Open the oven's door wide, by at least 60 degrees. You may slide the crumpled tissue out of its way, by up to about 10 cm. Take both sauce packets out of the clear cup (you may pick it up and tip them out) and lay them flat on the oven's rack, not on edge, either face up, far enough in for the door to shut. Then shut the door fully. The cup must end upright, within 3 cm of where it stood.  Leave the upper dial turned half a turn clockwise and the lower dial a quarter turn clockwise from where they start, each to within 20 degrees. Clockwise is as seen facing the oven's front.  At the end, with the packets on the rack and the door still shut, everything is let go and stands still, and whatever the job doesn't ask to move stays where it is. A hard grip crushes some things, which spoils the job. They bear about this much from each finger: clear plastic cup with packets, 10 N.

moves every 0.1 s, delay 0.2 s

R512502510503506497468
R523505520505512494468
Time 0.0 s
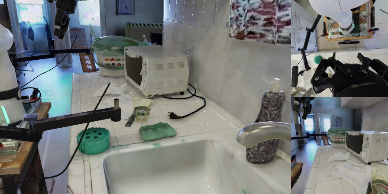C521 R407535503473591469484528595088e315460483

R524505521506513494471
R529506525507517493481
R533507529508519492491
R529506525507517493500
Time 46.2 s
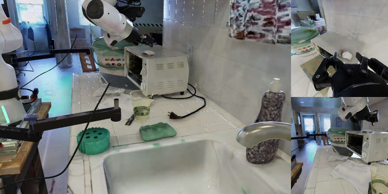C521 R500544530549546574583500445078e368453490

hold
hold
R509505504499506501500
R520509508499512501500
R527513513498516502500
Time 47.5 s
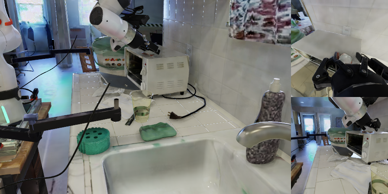C521 R510554534563549561569501428078e377456492

R504501513
R503501520
R503501524
R503501519
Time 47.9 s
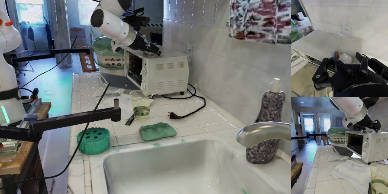C521 R511554536564548560568501427078e378456492

R503499513
R503496509
R503487504
R502478502
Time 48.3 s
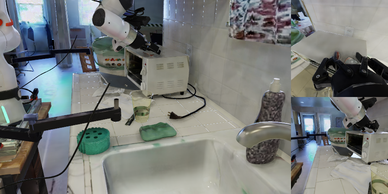C521 R511554541563548560569501427078e379457493

R501480501
R499484500
R496489500
R495493500
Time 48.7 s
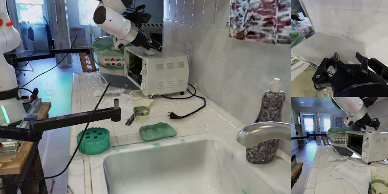C521 R513551542564547560569500427078e379457493

R495494500
R495494500
R495494500
R496496500
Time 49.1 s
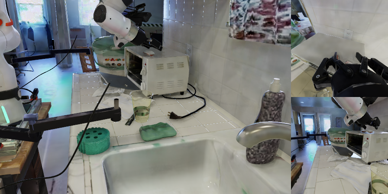C521 R513550542564548560569500427078e379457493

R496498499
R496501498
R497503497
R499502498
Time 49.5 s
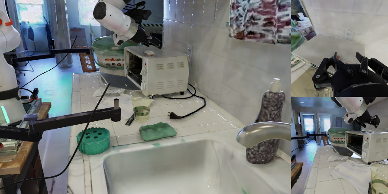C521 R512548543564548560569500427078e377456493

hold
hold
hold
hold
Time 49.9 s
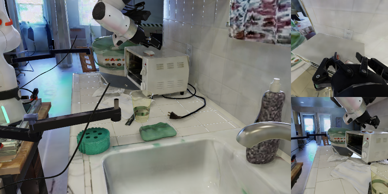C521 R512549542564549560568501427078e377456493

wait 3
R494499489501501498492
R488499479501503498492
R488499478501504498495
R486500476502505497500
R486500478502504496500
R488501482501503496500
